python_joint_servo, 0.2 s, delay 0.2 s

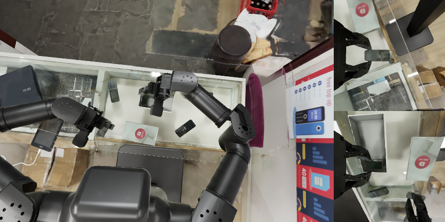R joints -65 -30 79 -82 30 -35 55, 438 21 47, 2 42 -91, 6 91 42, 39. L joints -86 62 -112 -122 -43 -43 -59, 271 212 23, 0 0 -100, 39 92 0, 43. Camera 215 -100 1006, 15 0 -99, 10 -100 1
right.servo_j([-1.135, -0.521, 1.379, -1.431, 0.527, -0.611, 0.954])
right.gripper.move(0.039)
left.servo_j([-1.508, 1.086, -1.961, -2.129, -0.756, -0.758, -1.023])
left.gripper.move(0.043)

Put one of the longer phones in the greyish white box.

right.servo_j([-1.140, -0.630, 1.340, -1.615, 0.424, -0.481, 1.100])
right.gripper.move(0.040)
left.servo_j([-1.617, 1.021, -1.899, -2.179, -0.670, -0.849, -1.061])
left.gripper.move(0.030)
